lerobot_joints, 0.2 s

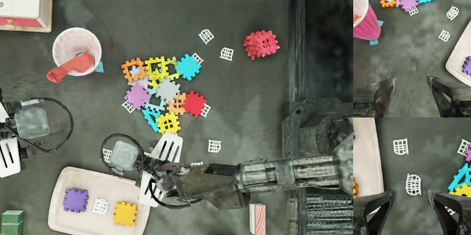R joints 11 16 20 -13 39 42, -54 -34 50, 10 28 -96, 93 -36 -1, 51. L joints -2 -24 56 12 37 -28, 20 204 105, 11 -37 -92, -95 -30 1, 51. Camera 13 3 840, 4 -13 -99, 0 -99 13
{"right_j1.pos": 10.6, "right_j2.pos": 16.3, "right_j3.pos": 20.1, "right_j4.pos": -13.1, "right_j5.pos": 39.4, "right_j6.pos": 41.6, "right_grip.pos": 100, "left_j1.pos": -1.7, "left_j2.pos": -24.2, "left_j3.pos": 56.0, "left_j4.pos": 12.0, "left_j5.pos": 36.5, "left_j6.pos": -28.0, "left_grip.pos": 100}

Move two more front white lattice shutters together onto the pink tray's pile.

{"right_j1.pos": 10.4, "right_j2.pos": 16.3, "right_j3.pos": 20.0, "right_j4.pos": -13.1, "right_j5.pos": 39.5, "right_j6.pos": 41.5, "right_grip.pos": 99, "left_j1.pos": -1.7, "left_j2.pos": -24.2, "left_j3.pos": 56.0, "left_j4.pos": 12.0, "left_j5.pos": 36.5, "left_j6.pos": -28.0, "left_grip.pos": 100}
